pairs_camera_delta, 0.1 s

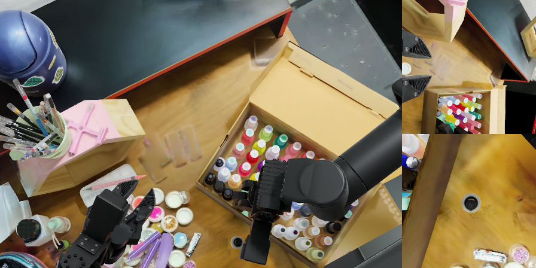R 96 159 1172, -9 27 96, -97 -25 -2, 24. L -109 105 984, 35 -45 82, 86 50 -9, 28. Camera 1203, 0 -21 -98

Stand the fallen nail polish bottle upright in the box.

R: position x=+0 y=+0 z=+0 rotation rx=+0.0 ry=+0.0 rz=-0.1 grip=-24 | L: position x=+0 y=+0 z=+0 rotation rx=-0.1 ry=+0.0 rz=+0.0 grip=+1
